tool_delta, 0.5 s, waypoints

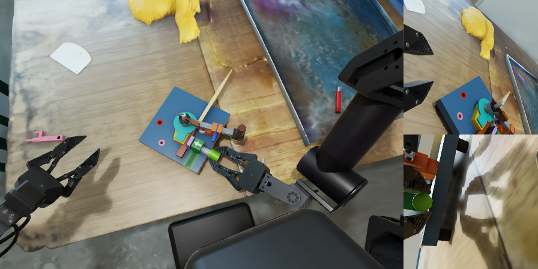R 40 642 147, -73 45 52, -48 20 -85, 27. L -287 538 147, 38 49 79, 63 49 -61, 40. Camera 709, 0 95 32, 100 0 0

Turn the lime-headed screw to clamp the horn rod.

R499501499495500511473 L500500500500500500501
